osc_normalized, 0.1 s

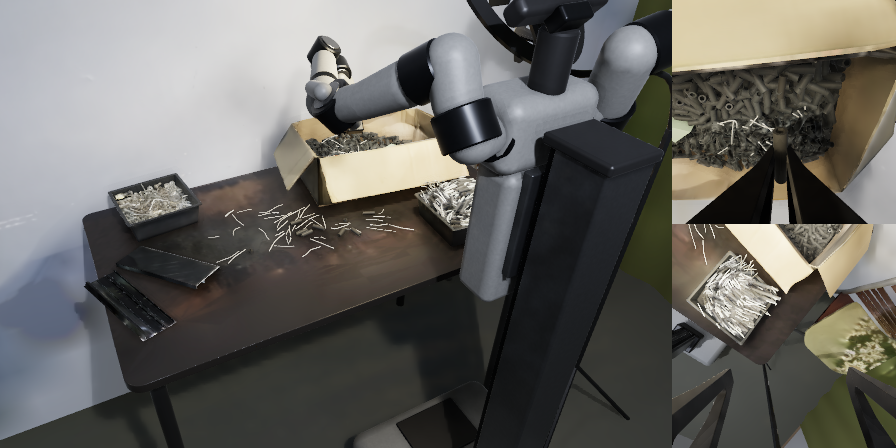R 281 -243 448, 31 1 -95, 64 -74 20, 89. L 561 64 195, 25 -2 -97, 23 97 4, 8. Camera -582 678 814, 72 -38 -58, -46 -89 0

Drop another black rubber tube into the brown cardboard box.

[0.000, 0.000, 0.000, 0.000, 0.000, 0.000, -0.98, 0.037, -0.005, -0.072, -0.001, -0.005, 0.024, 0.91]
